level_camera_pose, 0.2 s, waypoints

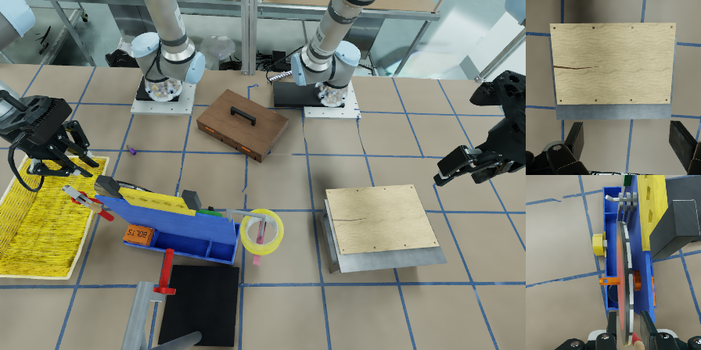R -362 492 278, 33 94 -9, -19 -3 -98, 24. L 398 401 224, 0 100 0, 100 0 9, 76. Camera 813, 5 87 49, 100 -5 0
R410623320533594491481497402024 L600600306500600500600500509076

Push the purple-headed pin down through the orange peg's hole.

R404635340510599497462501407024
